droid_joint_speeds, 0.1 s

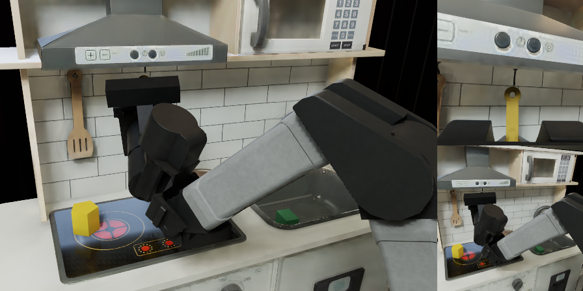R joints 31 112 68 69 42 -22, 514 164 152, 92 -23 31, -26 -96 7, 13. Camera -120 346 378, 83 -41 -38, -43 -90 5

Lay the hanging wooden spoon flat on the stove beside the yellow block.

[0.14, -0.47, -0.01, -1.39, 0.17, 0.61, 1.00]
